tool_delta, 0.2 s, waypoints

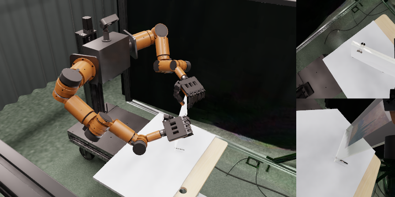R 236 1115 1334, 32 65 69, -91 1 41, 0, tips -99 -87 134, -88 -99 133, -43 -75 96, -37 -90 43, -19 -109 34. L 258 1054 1454, -18 98 3, 87 18 -46, 0, tips -106 86 137, -87 98 132, -47 81 98, -37 91 43, -18 109 35. Camera 1351, 0 56 83, 100 0 0

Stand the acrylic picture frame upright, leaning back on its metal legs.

R501499501500500500500t500501501i501501501m500500500r500500500l500500500 L500500502500500500500i501500501m500500500r500500500l500500500
